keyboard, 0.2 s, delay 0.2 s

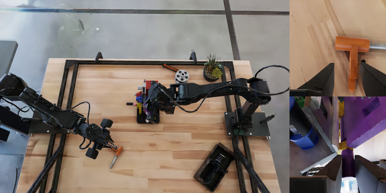R 4 865 343, -60 78 16, -26 0 -96, 12. L -167 978 186, 60 76 -24, -37 0 -93, 23. Camera 1030, 0 91 41, 100 0 0

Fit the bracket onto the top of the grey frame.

R> x12 L> a4 f1 s1 e1
